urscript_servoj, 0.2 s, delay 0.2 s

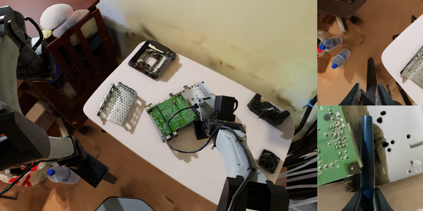R joints 24 103 60 -25 -12 -20, 344 -55 44, 26 35 -90, 73 -68 -5, 13. L joints 51 76 77 -81 1 3, 155 431 211, 13 14 -98, 74 -68 0, 18. Camera 34 -71 789, 36 23 -90, 54 -84 0
servoj([0.4160, 1.7894, 1.0519, -0.4327, -0.2166, -0.3508]) # right
rq_move(222) # right
servoj([0.8918, 1.3184, 1.3465, -1.4129, 0.0123, 0.0572]) # left
rq_move(207) # left

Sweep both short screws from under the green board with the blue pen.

servoj([0.4425, 1.7902, 1.0551, -0.3883, 0.0006, -0.5239]) # right
rq_move(255) # right
